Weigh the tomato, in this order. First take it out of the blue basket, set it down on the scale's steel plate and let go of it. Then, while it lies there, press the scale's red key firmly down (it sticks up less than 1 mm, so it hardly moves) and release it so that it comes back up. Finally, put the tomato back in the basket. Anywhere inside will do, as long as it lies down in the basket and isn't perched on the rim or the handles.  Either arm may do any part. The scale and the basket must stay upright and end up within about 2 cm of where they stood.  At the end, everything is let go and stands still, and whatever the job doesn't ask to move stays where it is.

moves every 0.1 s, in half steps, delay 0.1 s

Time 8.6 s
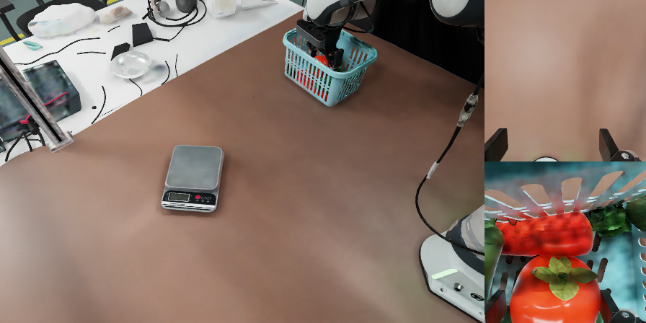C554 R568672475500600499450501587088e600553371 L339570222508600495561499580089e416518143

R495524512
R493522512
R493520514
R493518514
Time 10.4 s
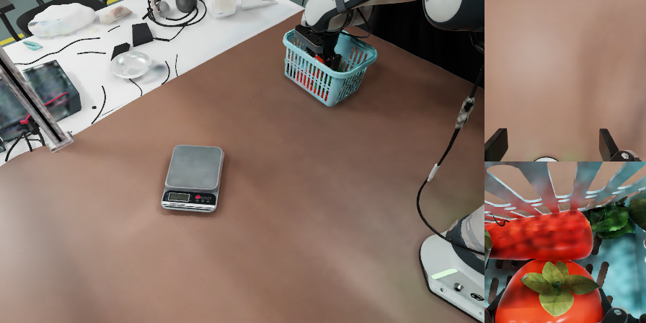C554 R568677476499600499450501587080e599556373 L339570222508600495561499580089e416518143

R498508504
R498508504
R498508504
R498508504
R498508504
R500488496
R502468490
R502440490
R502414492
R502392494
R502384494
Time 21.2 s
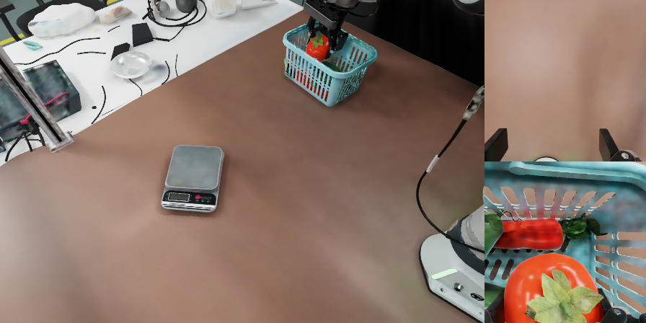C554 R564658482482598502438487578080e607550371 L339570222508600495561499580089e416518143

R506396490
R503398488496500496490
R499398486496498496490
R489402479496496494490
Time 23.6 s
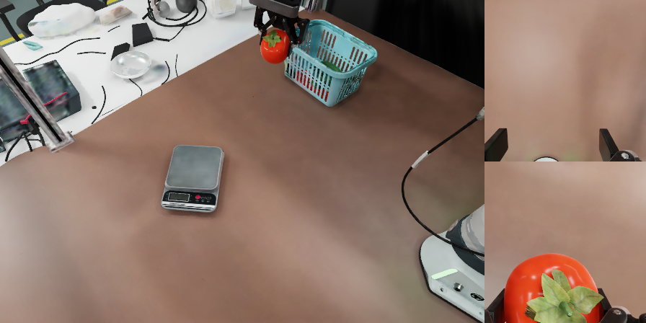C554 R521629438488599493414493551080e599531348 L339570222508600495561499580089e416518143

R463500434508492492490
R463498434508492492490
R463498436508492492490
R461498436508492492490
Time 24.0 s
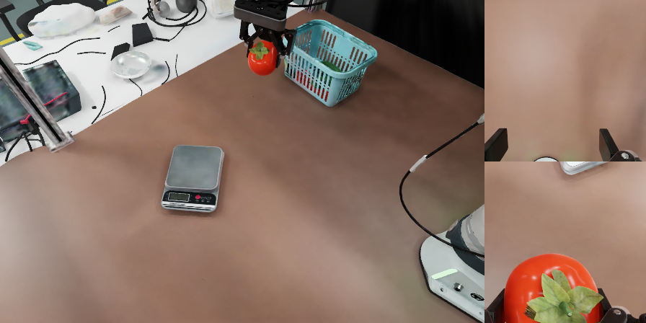C554 R514631429490599493411494546080e597530345 L339570222508600495561499580089e416518143

R461498438508492492490
R461498440508492492490
R459500440510492492490
R459500442510492494490
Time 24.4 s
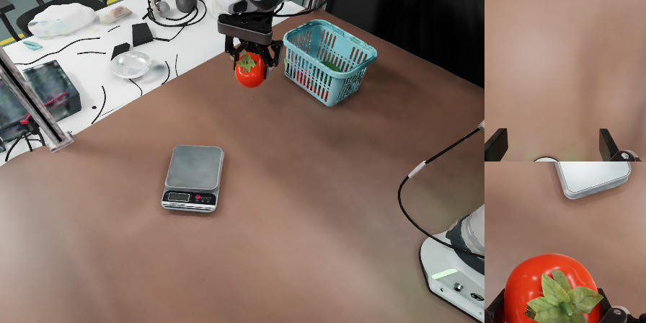C554 R504632416493599493408496538080e594530343 L339570222508600495561499580089e416518143

R457502442510492494490
R457502444508492494490
R455502446508492494490
R452504448508492494490
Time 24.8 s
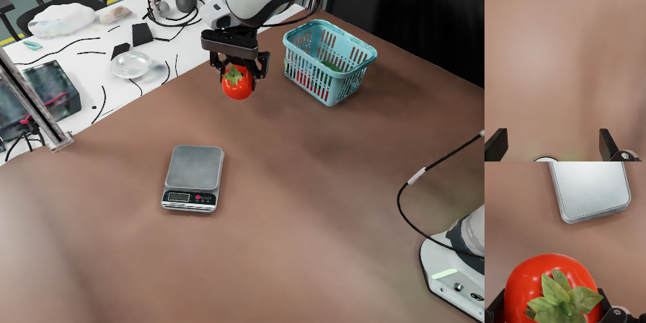C554 R496634406495600493405497532080e592530341 L339570222508600495561499580089e416518143

R450506448508492494490
R446508449508492494490
R444508451508492494490
R440508453508492496490
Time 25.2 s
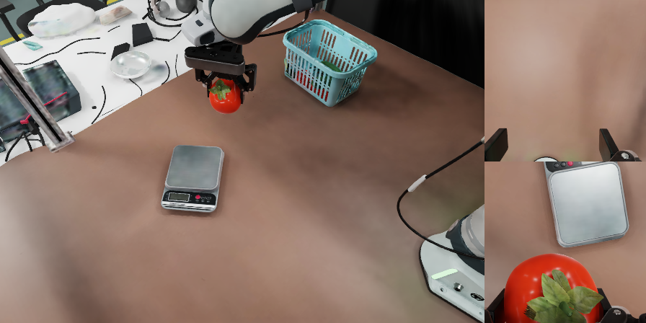C554 R488635395497600494403498525080e589530339 L339570222508600495561499580089e416518143

R438510455508492496490
R436516459508492496490
R436522461508492496490
R438534465508492496490
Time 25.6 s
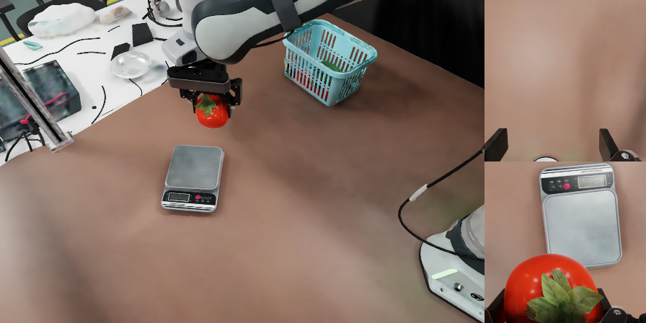C554 R480638384499600495402500518080e585532338 L339570222508600495561499580089e416518143

R441542469508492496490
R447554475508492498490
R451564482508494498490
R460572492508496498490
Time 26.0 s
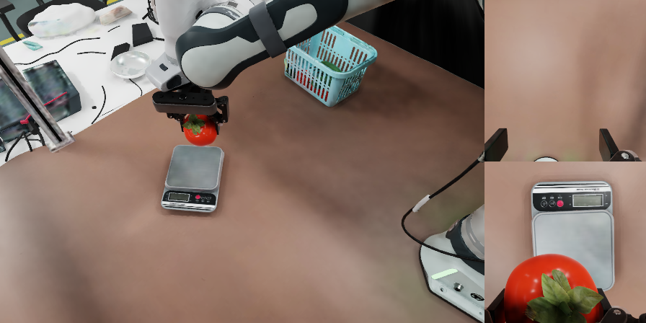C554 R474644377500600496401501512080e580536338 L339570222508600495561499580089e416518143

R468570498508498498490
R474554507508500500490
R479544513508502500490
R483534517508504500490
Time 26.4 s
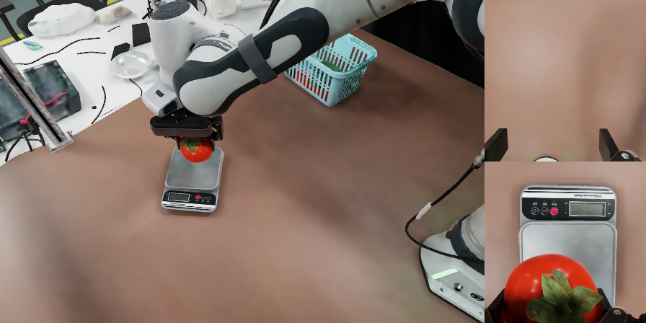C554 R470656373501600496400501508080e575541340 L339570222508600495561499580089e416518143

R485528519508504500490
R487518519508504500490
R487516519508504500490
R489514519508504500490
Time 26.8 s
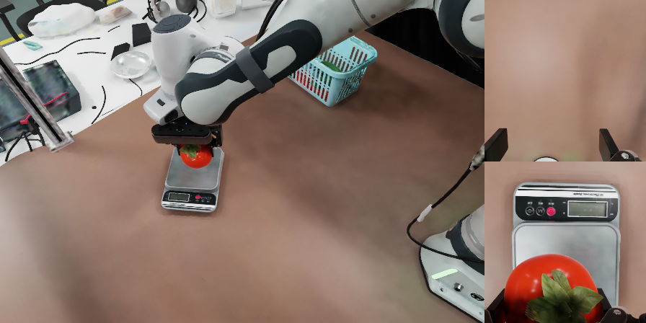C554 R469661372501600496400501507080e573543342 L339570222508600495561499580089e416518143

R489514521508504500490
R491514522508504498490
R491514522508504498490
R491516522510504498490
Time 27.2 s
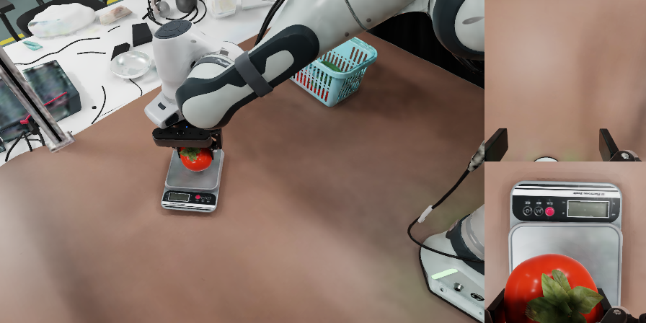C554 R469664372501600495400501507080e572544343 L339570222508600495561499580089e416518143

R491512522510504500490
R491506522510504500490
R491502522508504500490
R493498522508504498490
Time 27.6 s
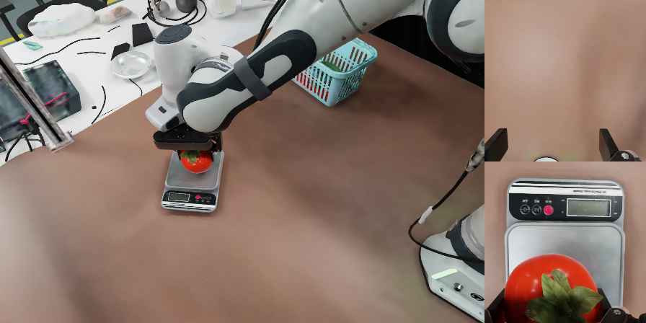C554 R469666372501600495400501507080e571545343 L339570222508600495561499580089e416518143

R493496520508504498490
R493496520508504498490
R493496520508504498490
R493496520508504498490
R493496520508504498490
R493498516508504498490
R496498510506502500490
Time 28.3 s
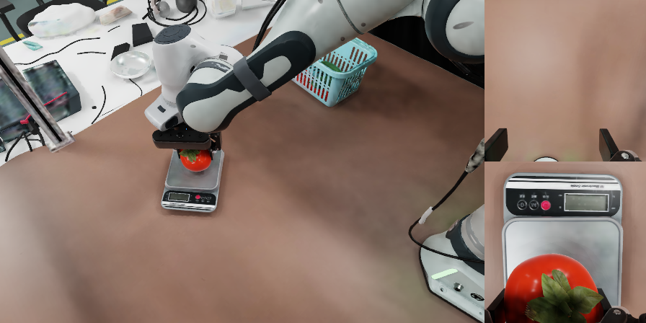C554 R468666374501600497400501508080e571546343 L339570222508600495561499580089e416518143

R500500504
hold
R502500504
R502500504
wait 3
R500504502
R502510500
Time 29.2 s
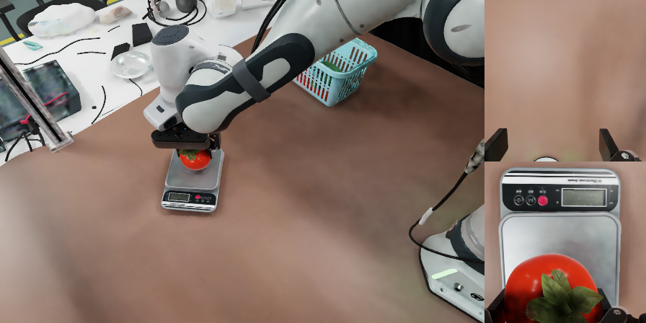C554 R468666375501600499400501509080e570546343 L339570222508600495561499580089e416518143

R502514498
R502516496
R502518496
R502522496
R502526496
R500500500
hold
hold
hold
R500504498
R502508496
R502510496
R502514496
R500518496
R500522496
R502526496
R500530496
R500534496
R500500500
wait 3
R502504498
R502508494
R502510494
R502514494
R502518494
R502522494
R502526494
R502530494
R502534494
R502538494
R500500500
hold
R502498500
hold
R502498500500500500514
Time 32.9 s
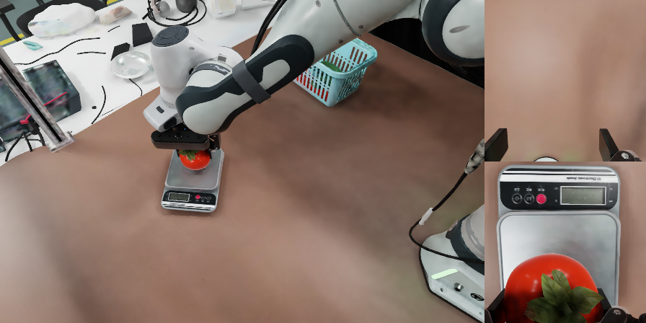C554 R468666375501600500400501509080e570546343 L339570222508600495561499580089e416518143

R502500500500500500509
R502500500500500500509
hold
hold
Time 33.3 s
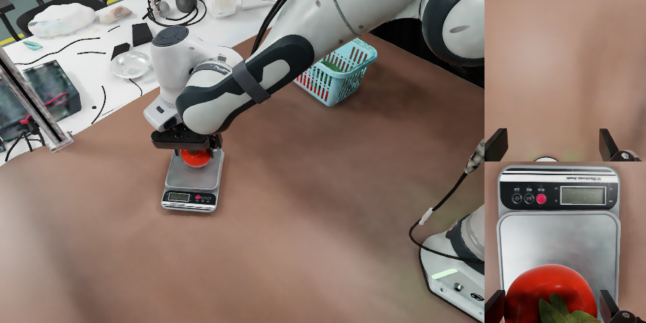C554 R468666375501600500400501509089e570546343 L339570222508600495561499580089e416518143

hold
hold
hold
hold
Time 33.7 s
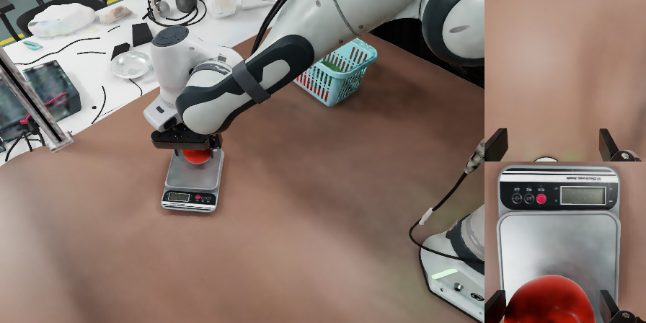C554 R468666375501600500400501509089e570546343 L339570222508600495561499580089e416518143

hold
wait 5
R506478496
R512458493
R511432488
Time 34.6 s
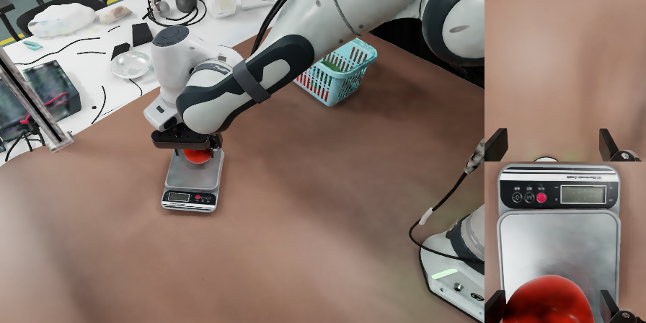C554 R468666376500600500400500509089e571546342 L339570222508600495561499580089e416518143

R513410483
R514410459
R515418439
R518444415498502496460
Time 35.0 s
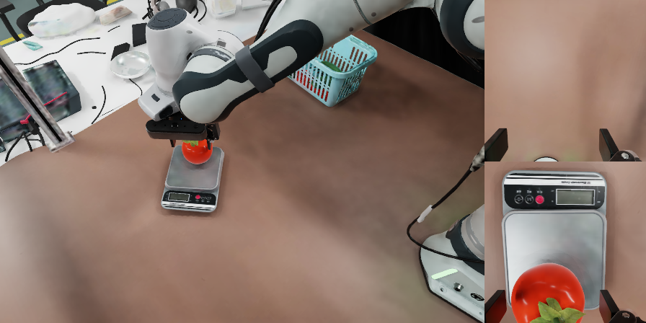C554 R466657376499600502400499508089e573543341 L339570222508600495561499580089e416518143

R523466401498502494460
R529490395500502494460
R529502395500502494460
R528520407502502496460
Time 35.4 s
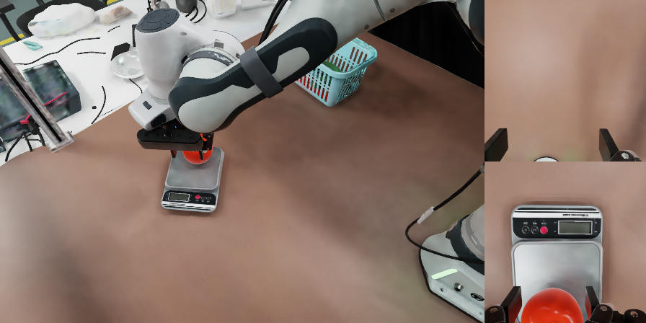C554 R466652364499600502400499509064e575538336 L339570222508600495561499580089e416518143

R524534421504500498460
R521552445504500498460
R518560465502500498467
R511550481502500500477
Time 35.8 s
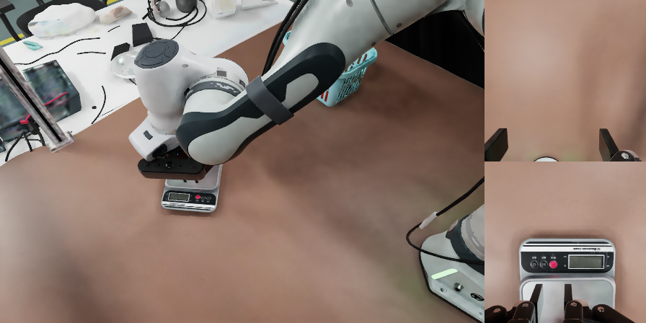C554 R468657351501600503400501509023e574537332 L339570222508600495561499580089e416518143

R504548494502500500488
R502542500
R500538500
R498528500
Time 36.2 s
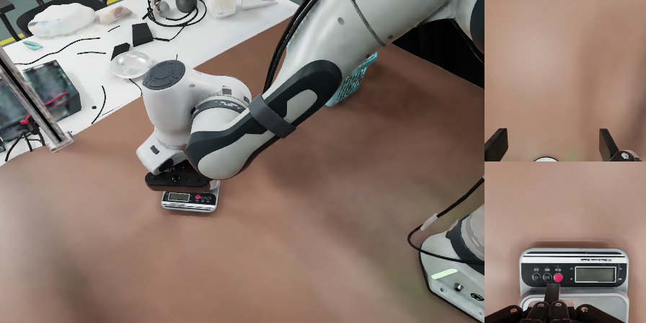C554 R470665349501600503400501509000e573539333 L339570222508600495561499580089e416518143

R496522498
R496520498
R496518498
R496518500
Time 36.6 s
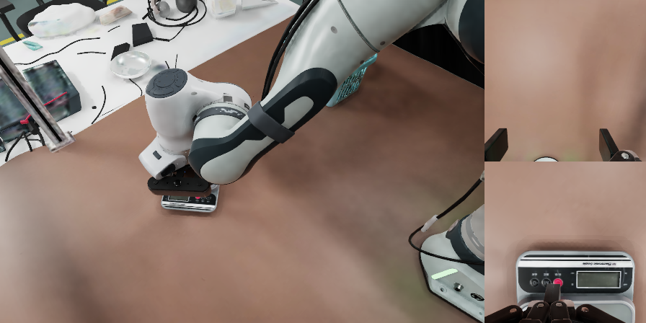C554 R470669349501600503400501509001e571540334 L339570222508600495561499580089e416518143

R496518500
R496520500
R496518500
R496512500
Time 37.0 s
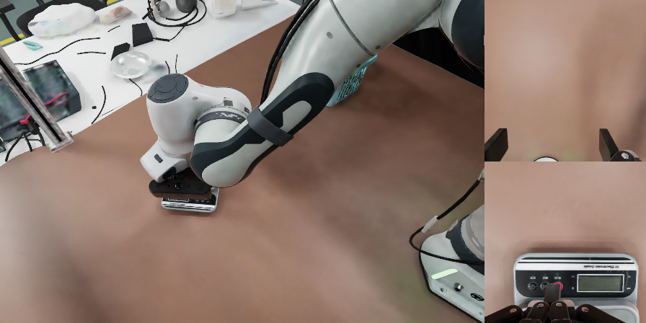C554 R470671349501600503400501509001e570541334 L339570222508600495561499580089e416518143

R496506500
R496502500
R496500500
hold
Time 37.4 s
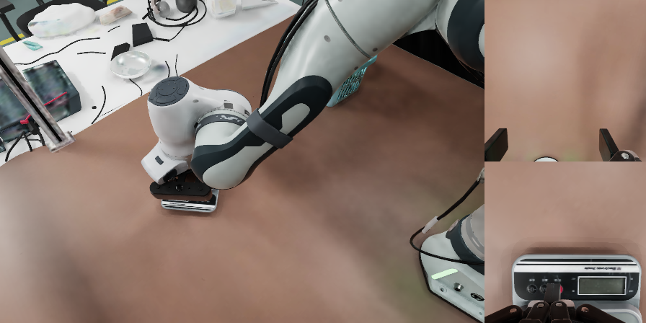C554 R470673349501600503400501509001e570542335 L339570222508600495561499580089e416518143

hold
hold
R498498502
R498496504
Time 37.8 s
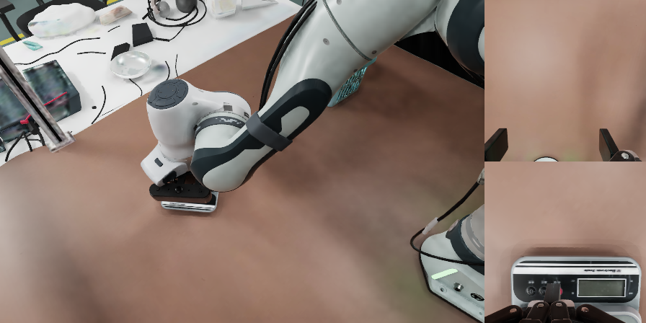C554 R470673349501600504400501509001e569542334 L339570222508600495561499580089e416518143

R498496502
hold
hold
hold
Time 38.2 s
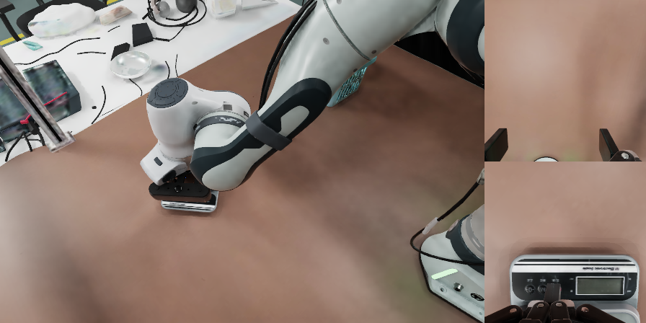C554 R470673349501600504400501509001e569542334 L339570222508600495561499580089e416518143

hold
R500508500
R498514500
R498520500
R498526500
R496526500
R496526500
R496524500
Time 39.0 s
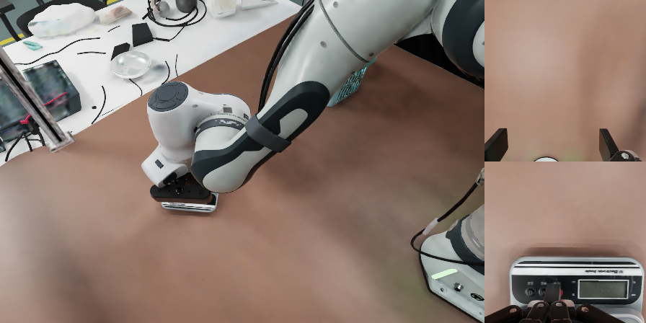C554 R470675349502600504400501509001e569543334 L339570222508600495561499580089e416518143

R496524500
R496524500
R498526500
R498526500
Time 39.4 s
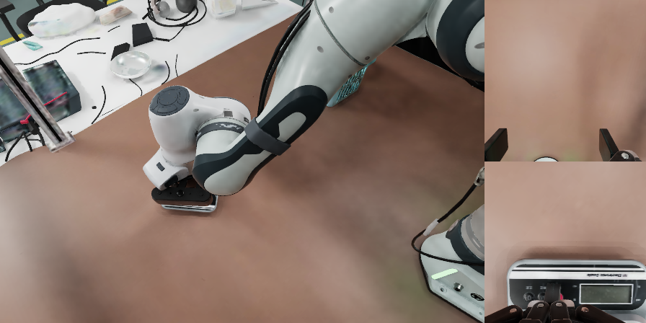C554 R470677349502600504400501509001e568544334 L339570222508600495561499580089e416518143

R500530500
R500530500
R500530500
R500530500
R500530500
R500530500
R500530500
R500530500
R500530500
R504506498
R506482496
R504454496498500502540
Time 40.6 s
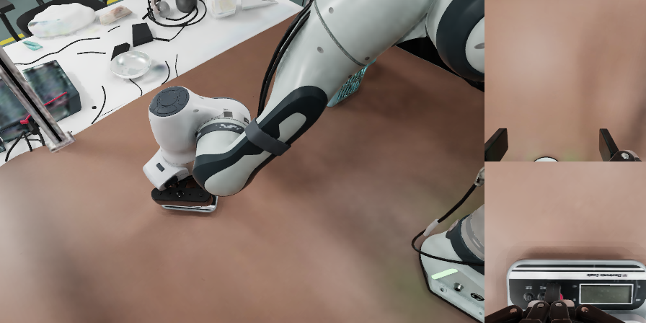C554 R470677349502600504400501509001e568543334 L339570222508600495561499580089e416518143

R504428494498500502540
R506406492498500500540
R510396490496500498540
R515394489494500496540
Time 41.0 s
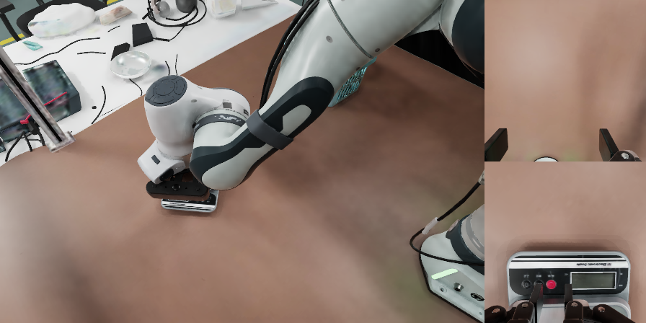C554 R468668349500600506400499510029e570540333 L339570222508600495561499580089e416518143

R517396489492498496540
R516402497492498496540
R516406505490496498536
R515414523490496498526
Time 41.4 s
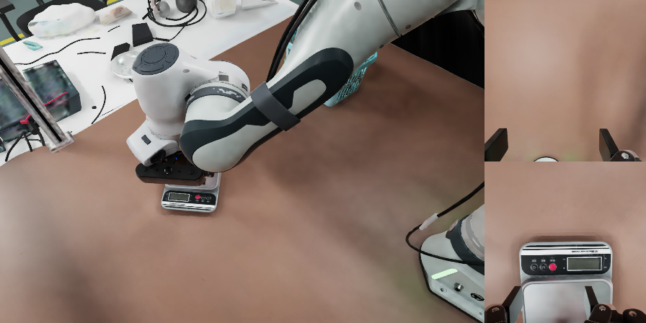C554 R468653349500600506401499511067e576535330 L339570222508600495561499580089e416518143

R512424539490496498516
R511442557490496496507
R507460568488496495500
R504480574488496497500
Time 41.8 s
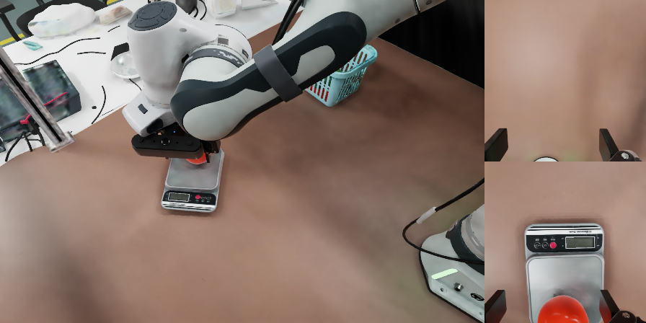C554 R469642357500600505401499511089e579532330 L339570222508600495561499580089e416518143

R500494578486496497500
R496508580486496497500
R492518574486496497500
R491520554488496497500
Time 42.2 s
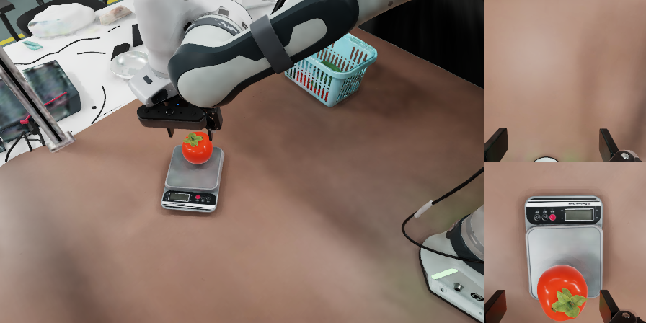C554 R469639370500600504401500511089e579534334 L339570222508600495561499580089e416518143

R490528536488494497500
R493532522490494498500
R493534516490496498500
R497528512492496500500
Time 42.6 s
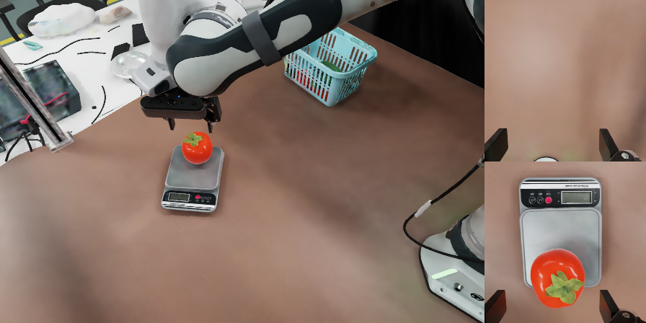C554 R468642377500600503401500511089e577537338 L339570222508600495561499580089e416518143

R498526510492496500500
R498524508494496500500
R496524506494496502500
R496524506494496502500
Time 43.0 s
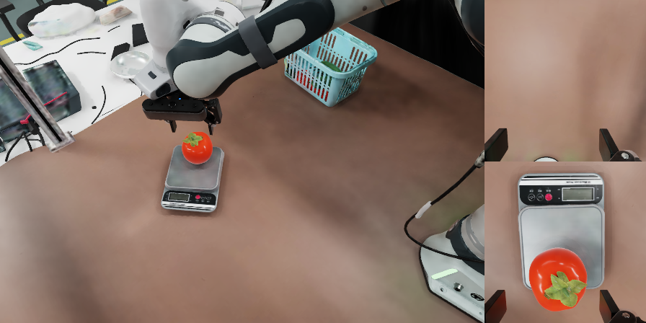C554 R469646378501600501401501511089e576539339 L339570222508600495561499580089e416518143

R496526506494496502500
R496526506494496502500
R494524506496494502500
R494518504496494502500
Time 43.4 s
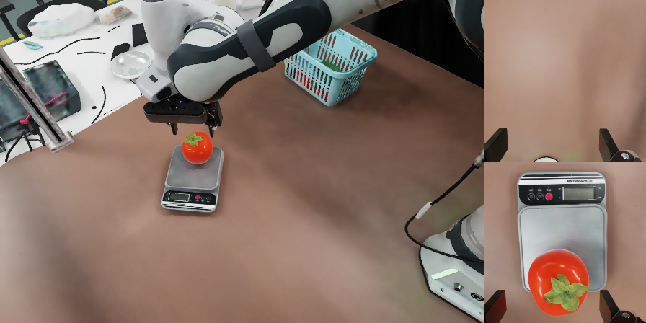C554 R469649378502600500401502511089e575540340 L339570222508600495561499580089e416518143

R494514504496496502500
R494510506496496502500
R494508506496496502500
R494508506496496502500
R496508504496496502500
R496508504496496502500
R496508504496496502500
R496508504496496502500
R496508504496496502500
R496508504496496502500
